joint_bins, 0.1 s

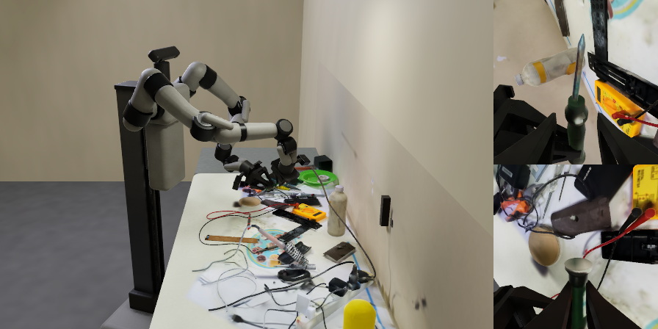R joints -57 8 -53 -68 15 73 -72, 460 37 140, -34 41 -85, 76 -41 -50, 11. L joints -44 35 -93 -117 -42 66 -2, 426 3 133, 88 -23 -42, -34 30 -89, 35. Camera 938 -1578 827, -34 88 -34, 93 36 0

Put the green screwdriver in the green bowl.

128 128 128 128 128 128 128 0 128 128 128 128 128 128 128 102
